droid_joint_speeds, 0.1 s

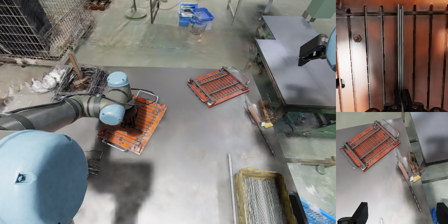R joints -88 -83 -86 -75 85 11, 544 -421 485, 47 -9 -88, -19 -98 0, 88. L joints -89 -119 -100 -52 89 -68, 612 158 31, 0 0 -100, 94 -35 0, 7. Camera 159 -50 768, 60 4 -80, 6 -100 0

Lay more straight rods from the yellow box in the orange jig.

[0.00, 0.00, 0.00, 0.00, 0.00, 0.00, 0.00, -0.01, 0.01, -0.01, 0.01, 0.00, -0.01, 1.00]
